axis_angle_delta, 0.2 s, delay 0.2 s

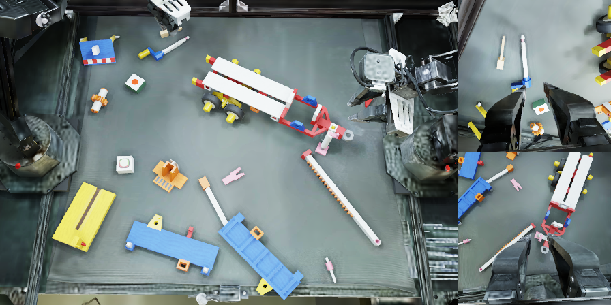R 4 -229 261, 6 59 -81, 100 -5 4, 22. L 308 162 91, -13 -4 -99, -76 -63 13, 24. Camera -362 5 993, 35 0 -93, 1 -100 0

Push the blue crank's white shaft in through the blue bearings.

right position: -0.1 0.5 0.6; rotation: 0.27 0.67 0.69 3.3
left position: 0.1 1.0 -2.3; rotation: 0.83 0.32 0.46 2.6; gripper: 2.4
